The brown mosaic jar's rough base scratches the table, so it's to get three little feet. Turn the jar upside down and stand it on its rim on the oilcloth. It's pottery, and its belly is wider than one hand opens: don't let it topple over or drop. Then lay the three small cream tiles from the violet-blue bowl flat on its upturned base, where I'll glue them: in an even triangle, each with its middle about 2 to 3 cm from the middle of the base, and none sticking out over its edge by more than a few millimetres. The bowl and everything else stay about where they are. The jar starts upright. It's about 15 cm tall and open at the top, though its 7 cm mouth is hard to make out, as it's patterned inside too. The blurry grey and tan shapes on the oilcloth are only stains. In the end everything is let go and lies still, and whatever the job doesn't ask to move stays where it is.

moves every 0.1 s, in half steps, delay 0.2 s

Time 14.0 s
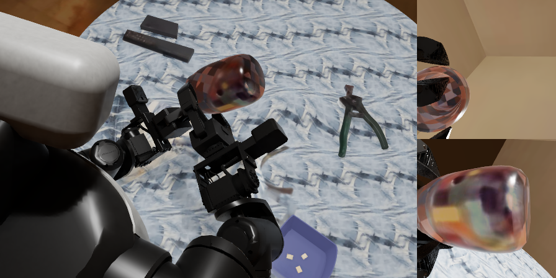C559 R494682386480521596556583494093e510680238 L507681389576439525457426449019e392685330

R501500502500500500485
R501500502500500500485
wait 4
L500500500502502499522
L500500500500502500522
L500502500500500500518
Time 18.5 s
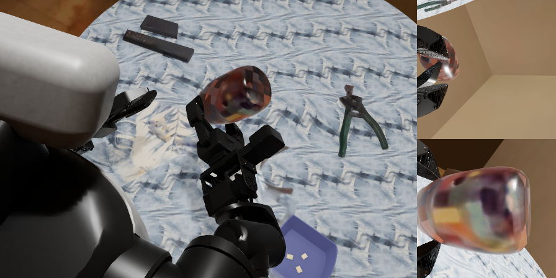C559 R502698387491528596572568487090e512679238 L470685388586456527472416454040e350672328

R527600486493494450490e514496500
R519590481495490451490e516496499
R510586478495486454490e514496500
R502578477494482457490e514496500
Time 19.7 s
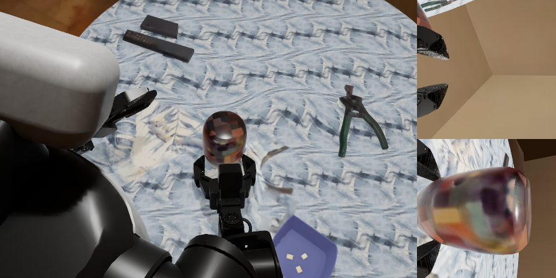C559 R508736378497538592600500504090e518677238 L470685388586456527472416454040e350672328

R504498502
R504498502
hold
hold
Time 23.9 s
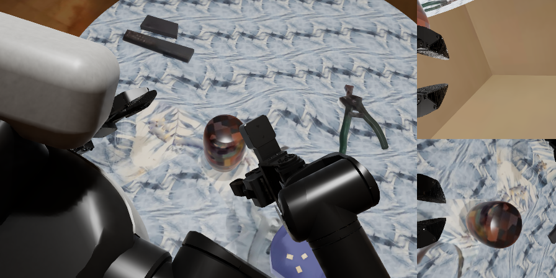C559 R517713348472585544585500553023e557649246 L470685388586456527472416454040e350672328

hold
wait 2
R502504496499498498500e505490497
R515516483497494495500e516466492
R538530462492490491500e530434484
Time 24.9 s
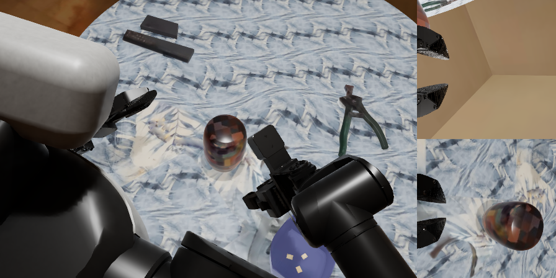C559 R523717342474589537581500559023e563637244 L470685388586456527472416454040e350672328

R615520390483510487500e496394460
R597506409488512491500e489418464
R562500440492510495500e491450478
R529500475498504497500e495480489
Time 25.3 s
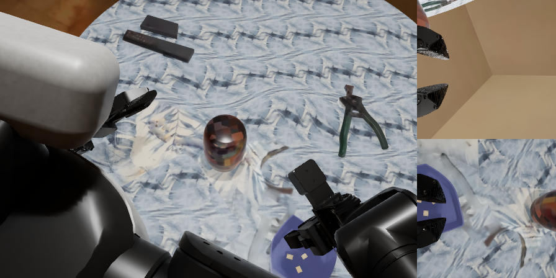C559 R547723320482595526583500556023e565612236 L470685388586456527472416454040e350672328

R507500496
R504500500
R504500500
R504500500
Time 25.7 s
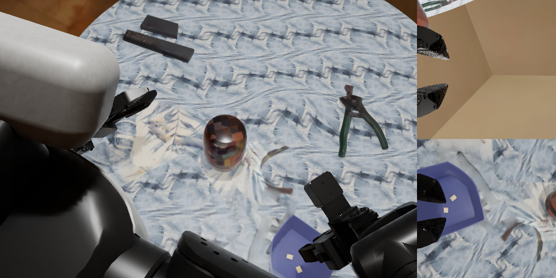C559 R552723314484595525584500554023e564607233 L470685388586456527472416454040e350672328

R504500500
R504500500
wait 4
R500528500
R499558498
R490574492
R490574492
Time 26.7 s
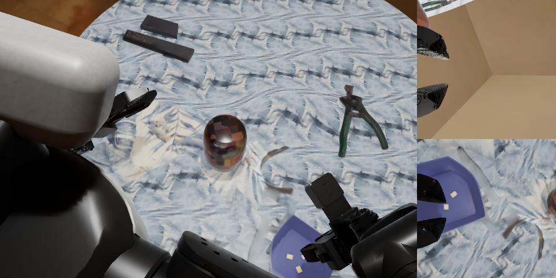C559 R554726315485595526584499554023e564609234 L470685388586456527472416454040e350672328

R492554495
R495536496
R497518499
R496510498
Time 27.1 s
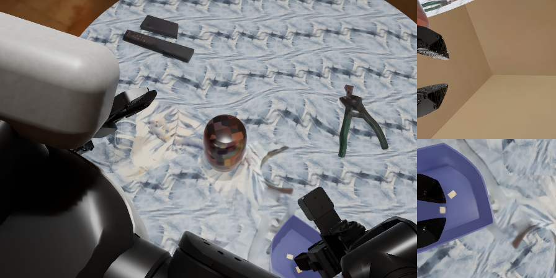C559 R553738314484596525584499554023e565617236 L470685388586456527472416454040e350672328

R497504499498500501483
R497504499498500501483
R500504500500500500489
R502504499
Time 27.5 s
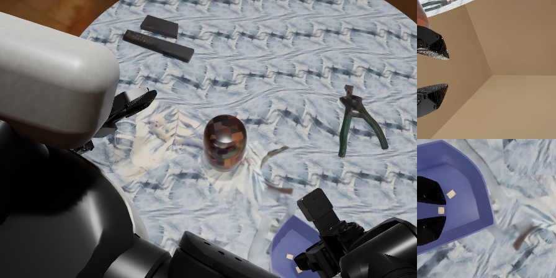C559 R552740314484595525584500554014e565618237 L470685388586456527472416454040e350672328

R501504497
R500504496
R500494496
R500484496
R497440499
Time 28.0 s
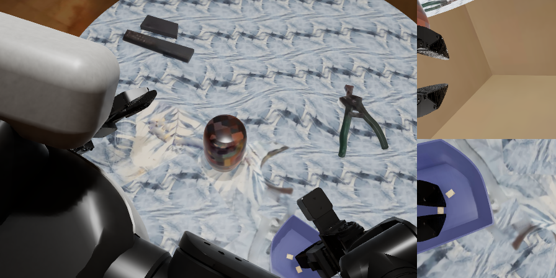C559 R552740314484595525584500554010e565618237 L470685388586456527472416454040e350672328

R496402505
R500384512
R498386508
R496430509
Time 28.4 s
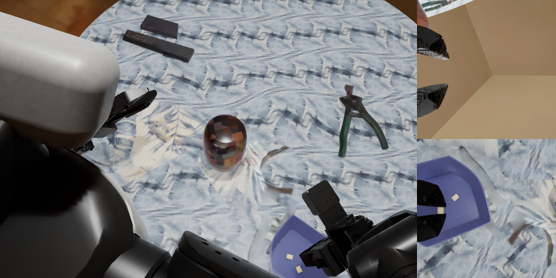C559 R553727313484596524585501553010e564609234 L470685388586456527472416454040e350672328

R498474508
R494496501
R494496501
R494496501
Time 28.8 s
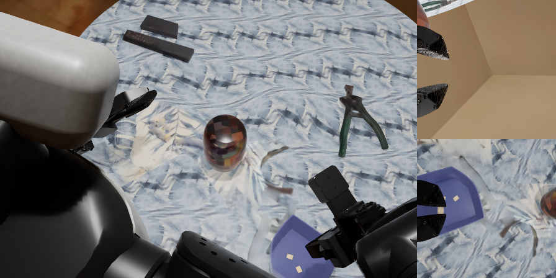C559 R553716314485596525584500554010e562601232 L470685388586456527472416454040e350672328

R494496501
R497498502
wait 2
R495500508e501508502
R488502522502500503500e506522506
R474504545505500508500e510542513
R461504567508500514500e513560525
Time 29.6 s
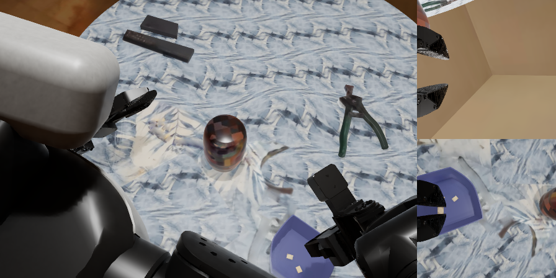C559 R552716315484595525584500554010e563603232 L470685388586456527472416454040e350672328

R449498588510496515500e516570542
R436490606508492516500e519574564
R421480620508486516500e518572585
R413468625508480514500e516560605
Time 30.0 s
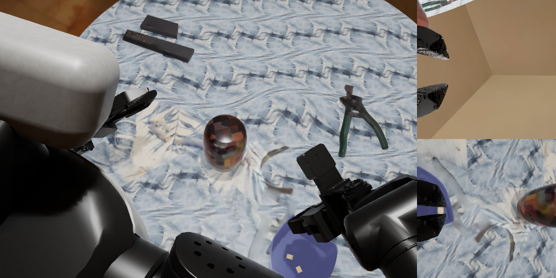C559 R542716329474592529583506556010e565614239 L470685388586456527472416454040e350672328

R407456624507476507500e511542623
R408446616504472502500e503520637
R407440605503470498500e495498642
R421438592501470490500e486474641
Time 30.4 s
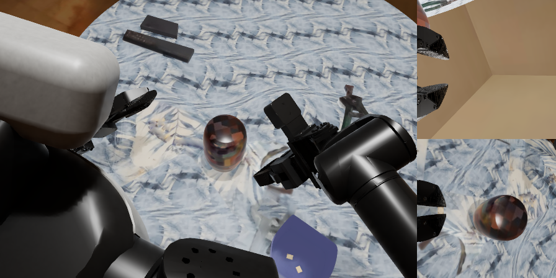C559 R524709353462588527573510568010e568625261 L470685388586456527472416454040e350672328

R431438574498472485500e478458634
R445440563499474479500e470446618
R460448549499478479500e467442598
R476458536499484479500e468444574
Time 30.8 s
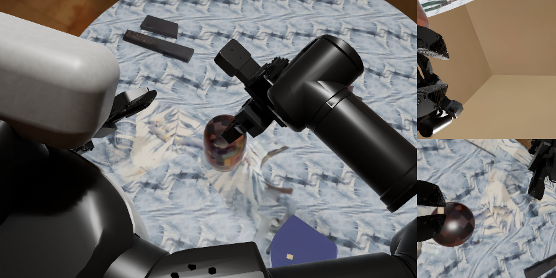C559 R507697370463591518557507582010e565621288 L470685388586456527472416454040e350672328

R487470525498490482500e473456552
R492482514500494488500e483472529
R500494507e495488510
R504500502
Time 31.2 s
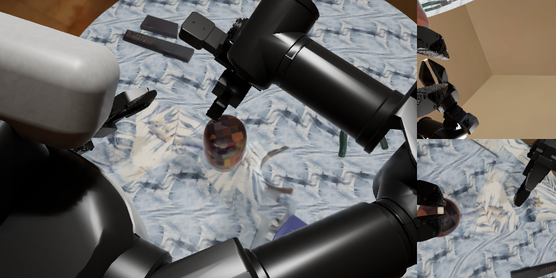C559 R502689376473595514549501587010e559612303 L470685388586456527472416454040e350672328

R503502501
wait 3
R501528502
R501556502
R501572497
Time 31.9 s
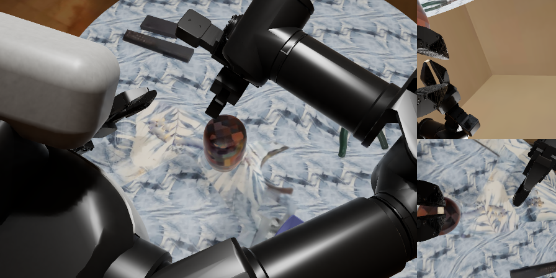C559 R501689377475596515548499588010e558611304 L470685388586456527472416454040e350672328

R501572497
R501552497
R500536496
R500518500
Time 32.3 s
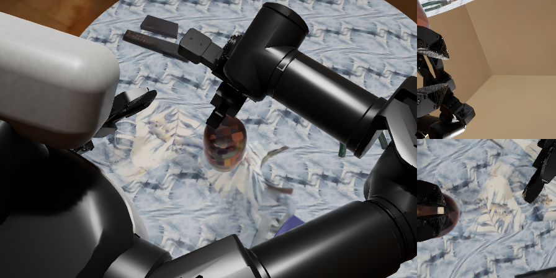C559 R502700377475596515548499588010e558616304 L470685388586456527472416454040e350672328

R499510498
R500504500500500500513
R500502500501500502513
R500502500500500500510
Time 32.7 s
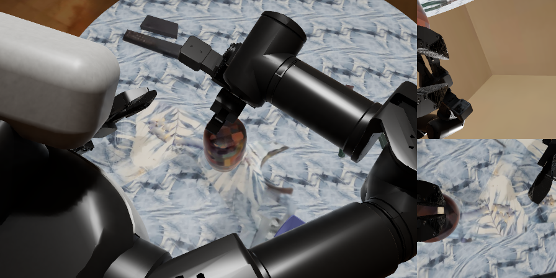C559 R501705377475596514548500588011e558618304 L470685388586456527472416454040e350672328

hold
hold
hold
hold
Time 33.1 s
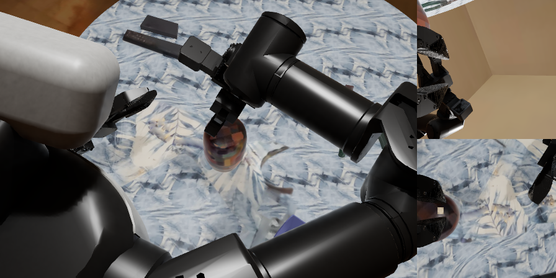C559 R501705377475596514548500588022e558618304 L470685388586456527472416454040e350672328

R500496500
R500490500
R500464500
R498442501
R499430506
R499432503
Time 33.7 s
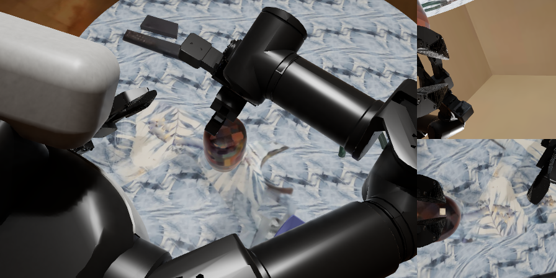C559 R502701376475596513549500587022e558616304 L470685388586456527472416454040e350672328

R499458503
R498484501
R498498497
hold
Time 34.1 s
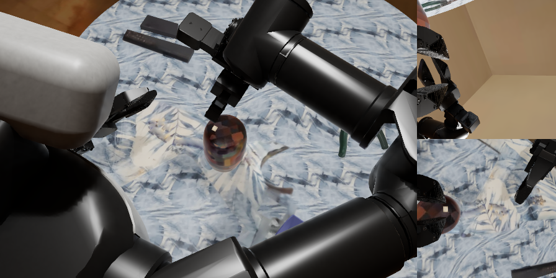C559 R502691377475596514548499587022e558611304 L470685388586456527472416454040e350672328

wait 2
R504502500501500502500e505502492
R521512499503500505500e516512473
R545530493506502506500e528524450
R564550479507504507500e536534426
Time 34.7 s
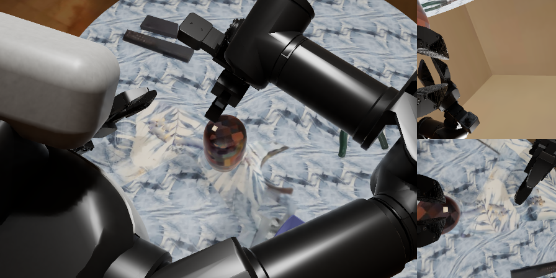C559 R502691377474595515548499588022e559612302 L470685388586456527472416454040e350672328

R579562460507502507500e538536403
R592572436506500506500e536536383
R596576407504498502500e527530370
R592580379499494498500e518520362
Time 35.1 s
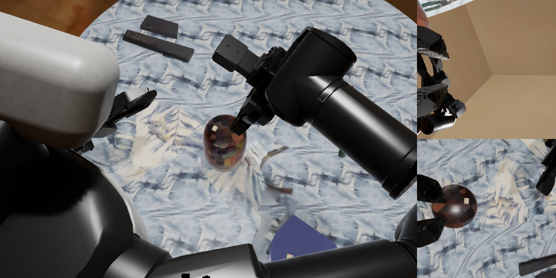C559 R516700373469593522549495587022e566617286 L470685388586456527472416454040e350672328

R581576358495490496500e505506360
R570570341492488495500e495492364
R556560333490486495500e486482375
R540548338487486494500e479474391
